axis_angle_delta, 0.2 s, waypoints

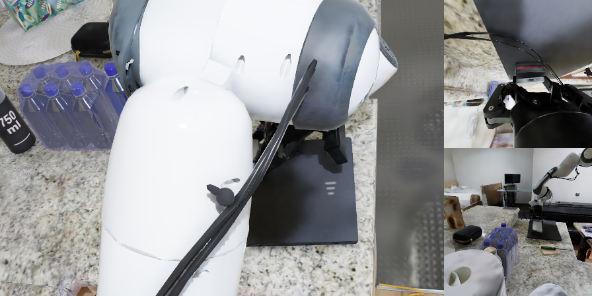R 545 -18 63, 5 76 -64, -100 6 0, 73. Camera -144 -184 789, 69 21 -69, 6 -97 -24

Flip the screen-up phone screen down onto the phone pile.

position: -0.1 0.0 0.1; rotation: 0.91 0.38 -0.15 0.4; gripper: 8.8
